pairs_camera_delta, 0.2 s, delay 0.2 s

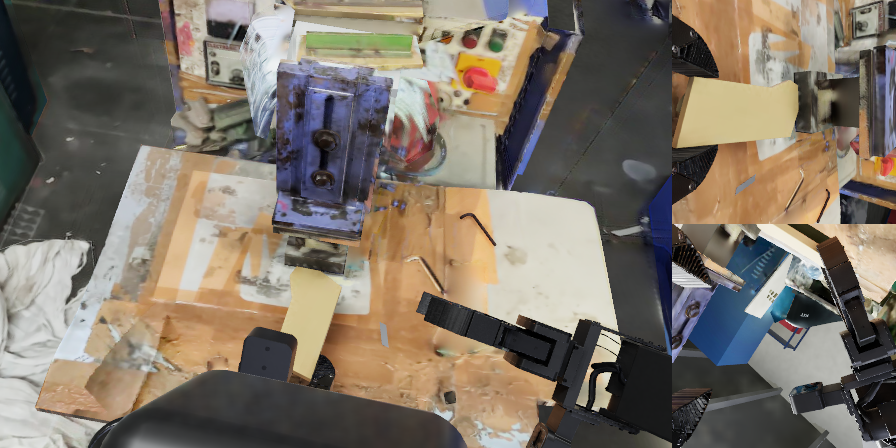R 96 89 738, -94 -35 6, -4 -5 -100, 88. L -53 175 855, 17 -29 94, 97 22 -11, 60. Camera 841, 7 -60 -80

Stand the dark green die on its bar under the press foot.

R: rotation rx=-0.1 ry=+0.0 rz=+0.0 grip=+1 | L: position x=+2 y=+9 z=+12 rotation rx=+2.4 ry=-5.0 rz=-4.2 grip=-14
